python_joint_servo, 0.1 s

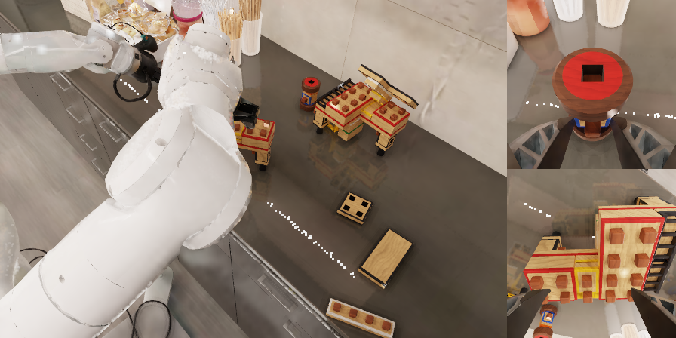R joints 35 -80 -36 -80 -21 -42 30, 524 50 179, 35 21 -91, -49 87 1, 74. L joints 12 -21 0 -88 -110 31 32, 583 404 60, 66 11 -74, 14 -99 -2, 31. Camera 133 -458 807, 42 46 -78, 74 -67 0
right.servo_j([0.617, -1.393, -0.625, -1.403, -0.375, -0.736, 0.515])
right.gripper.move(0.074)
left.servo_j([0.209, -0.367, -0.006, -1.529, -1.913, 0.543, 0.556])
left.gripper.move(0.031)

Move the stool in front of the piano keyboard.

right.servo_j([0.607, -1.327, -0.653, -1.428, -0.413, -0.746, 0.489])
right.gripper.move(0.075)
left.servo_j([0.177, -0.345, -0.009, -1.560, -1.881, 0.630, 0.496])
left.gripper.move(0.001)
